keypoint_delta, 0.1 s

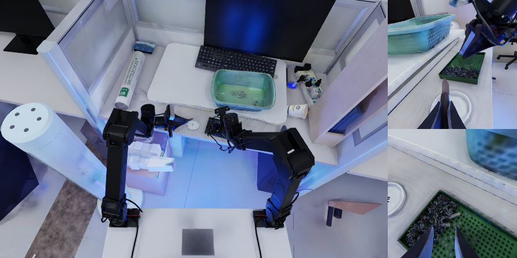R 134 881 551, -27 64 72, 94 4 33, 25. L -26 881 569, 98 10 14, 14 7 -99, 11. Camera 873, 2 86 51, 100 -2 0

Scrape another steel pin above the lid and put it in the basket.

R499507500496501497504502500 L500500500498499511501500490
